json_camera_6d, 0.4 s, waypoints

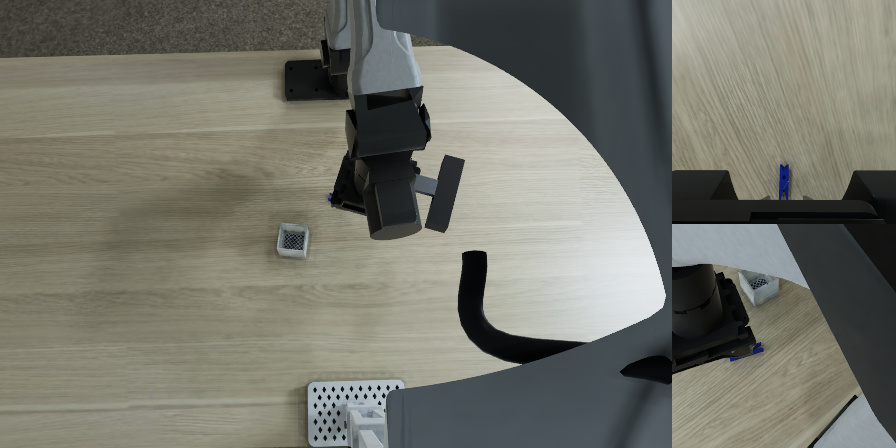R 10 -41 775, 1 29 96, -29 92 -27, 31. Camera 769, -1 -29 -96
{"arm": {"position": [0.010, -0.041, 0.775], "rotation": [0.957, 0.276, -0.092, -0.291, 0.917, -0.274], "gripper": 0.031}}

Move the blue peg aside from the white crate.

{"arm": {"position": [0.011, -0.036, 0.798], "rotation": [0.949, 0.302, -0.087, -0.315, 0.913, -0.261], "gripper": 0.031}}
